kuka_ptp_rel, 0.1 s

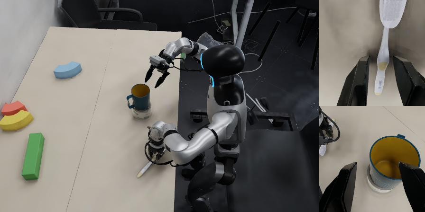R joints -38 -67 -11 -26 60 67 39, 292 -109 183, 45 74 -50, 85 -53 -1, 48. L joints -93 61 -101 -24 2 41 -62, 254 152 13, 10 18 -98, -83 55 2, 28. Camera 180 746 1094, 6 -63 -78, -100 -9 0

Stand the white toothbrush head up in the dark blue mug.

R: PTP_REL {A1 7.21, A2 -0.57, A3 -6.52, A4 -0.05, A5 -0.76, A6 -2.45, A7 3.95}
R: GRIP(58.7)
L: PTP_REL {A1 -0.06, A2 -0.02, A3 0.03, A4 -0.05, A5 -0.03, A6 0.05, A7 -0.07}
L: GRIP(28.5)
